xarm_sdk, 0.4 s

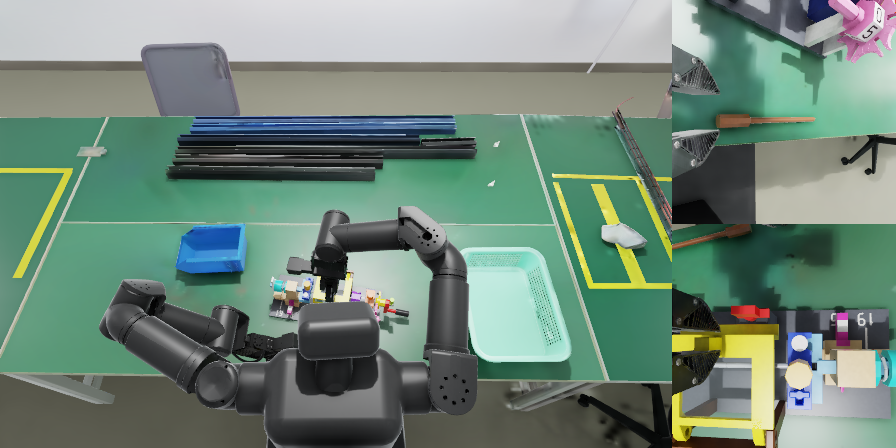R 353 17 154, -3 0 -100, 99 -16 -3, 18. L 168 83 64, 2 -68 -73, -100 -2 0, 34. Camera -161 -12 1384, 54 1 -84, 1 -100 -1
right.set_servo_cartesian([352.8, 17.3, 154.2, -178.3, 0.3, 80.9])
right.set_gripper_position(142)
left.set_servo_cartesian([167.6, 83.2, 63.7, -179.7, -42.8, -89.1])
left.set_gripper_position(270)

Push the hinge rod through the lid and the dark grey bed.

right.set_servo_cartesian([352.9, 17.3, 154.2, -178.3, 0.3, 80.9])
right.set_gripper_position(0)
left.set_servo_cartesian([156.8, 68.7, 54.0, -180.4, -42.8, -89.0])
left.set_gripper_position(264)
